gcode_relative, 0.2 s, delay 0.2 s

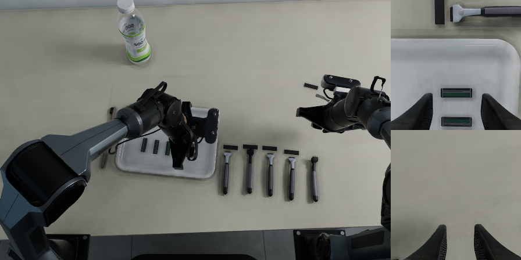R 311 -334 63, 22 2 -98, -21 -98 -7, 28. L 262 -3 57, -3 -25 -97, -99 14 -1, 48. Camera -6 -13 863, 36 0 -93, -2 -100 -1

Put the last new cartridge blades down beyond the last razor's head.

T1 G91 G1 X42.4 Y-4.1 Z-5.0 A-1.3 B0.2 C-2.0 S28.3
T2 G91 G1 X0.1 Y-0.5 Z0.4 A0.0 B0.0 C0.0 S47.6
